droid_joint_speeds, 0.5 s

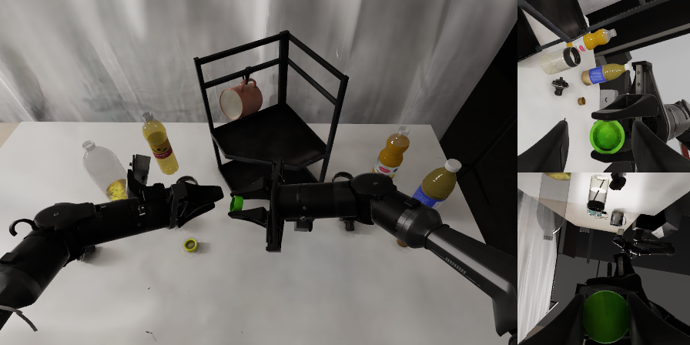R joints 32 93 -64 89 53 57, 275 63 273, 7 96 -27, -98 2 -20, 31. L joints -2 67 -41 -84 57 35, 277 111 290, 47 -83 -30, -17 -43 89, 49. Camera 2 1 717, 62 5 -79, 5 -100 -3

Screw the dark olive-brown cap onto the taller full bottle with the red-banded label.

[-0.06, 0.04, -0.14, -0.24, 0.07, -0.50, 0.72, 0.02, -0.08, 0.05, 0.24, -0.38, -0.08, 0.50]
